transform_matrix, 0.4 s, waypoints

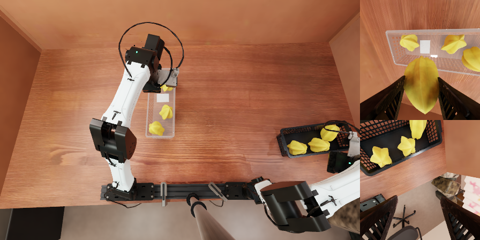R 75 -519 215, -1 -35 -94, -31 -89 34, 81. L 424 142 184, 22 4 -98, -98 4 -22, 60. Camera 30 25 896, 31 1 -95, -1 -100 -2
right matrix: 0.952 -0.306 -0.011 0.075 -0.290 -0.891 -0.351 -0.519 0.097 0.337 -0.936 0.215; gripper: 0.081
left matrix: -0.027 -0.976 0.218 0.424 -0.999 0.036 0.037 0.142 -0.044 -0.217 -0.975 0.184; gripper: 0.060

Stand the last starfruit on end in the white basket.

right matrix: 0.952 -0.305 -0.012 0.075 -0.290 -0.890 -0.351 -0.519 0.096 0.338 -0.936 0.215
left matrix: -0.060 -0.994 0.087 0.425 -0.995 0.066 0.069 0.138 -0.075 -0.082 -0.994 0.125; gripper: 0.052
